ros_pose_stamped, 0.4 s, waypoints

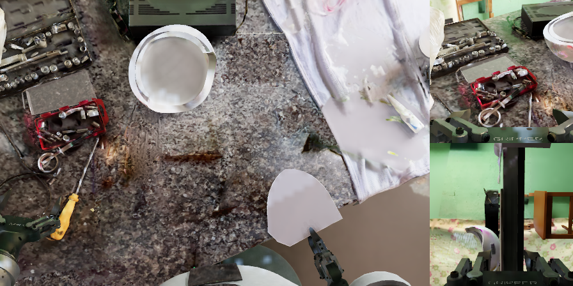R 152 -236 -8, 96 29 -1, -2 0 -100, 41. L 295 343 165, 77 -22 -60, -27 -96 0, 102. Camera 95 -2 1256, 23 -3 -97, -12 -99 0
right_pose: {position: {x: 0.1524, y: -0.2360, z: -0.0081}, orientation: {x: -0.571, y: 0.425, z: -0.416, w: 0.566}}
right_gripper: {position: 0.0410}
left_pose: {position: {x: 0.2954, y: 0.3427, z: 0.1647}, orientation: {x: 0.885, y: -0.123, z: 0.445, w: 0.060}}
left_gripper: {position: 0.1018}

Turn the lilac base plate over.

right_pose: {position: {x: 0.1565, y: -0.2347, z: -0.0041}, orientation: {x: -0.569, y: 0.422, z: -0.419, w: 0.568}}
right_gripper: {position: 0.0398}
